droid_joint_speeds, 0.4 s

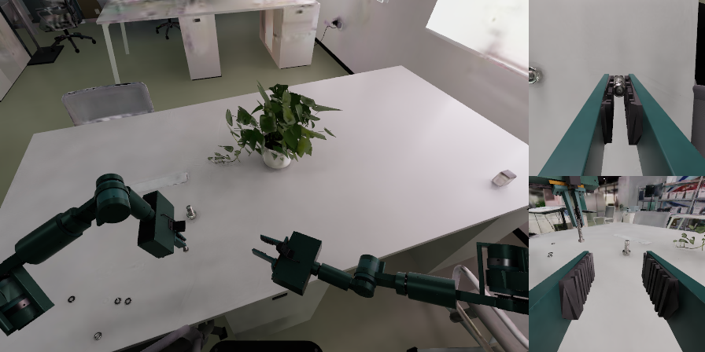R joints -72 74 26 -65 32 -22 -5, 403 17 149, 46 88 -14, 89 -46 0, 42. L joints 55 71 -49 -96 -43 96 17, 411 256 158, 5 -24 -97, -97 -23 0, 10. Torso joints 19. Base. Camera 59 2 853, 66 0 -75, 0 -100 0

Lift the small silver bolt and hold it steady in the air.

[0.00, 0.00, 0.00, 0.00, 0.00, 0.00, 0.00, 0.47, -0.44, 0.53, 0.22, 0.40, -0.02, 0.13, -0.02, 1.00, 0.000, 0.000, 0.000, 0.000]
